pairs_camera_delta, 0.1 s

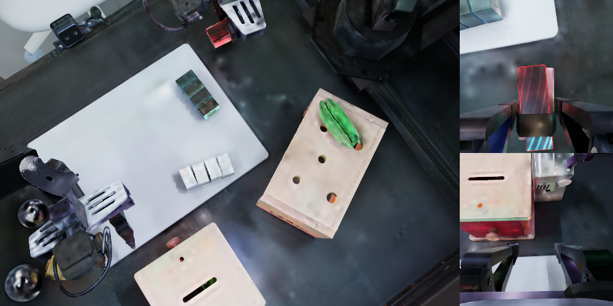R -177 156 674, 34 67 66, -85 52 -9, 47. L -2 -230 803, -17 28 95, -43 -89 18, 35. Camera 794, 1 -18 -98

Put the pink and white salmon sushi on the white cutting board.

R: position x=+0 y=+0 z=+0 grip=+1 | L: position x=-6 y=-8 z=-35 rotation rx=+0.1 ry=-1.5 rz=+0.8 grip=-12
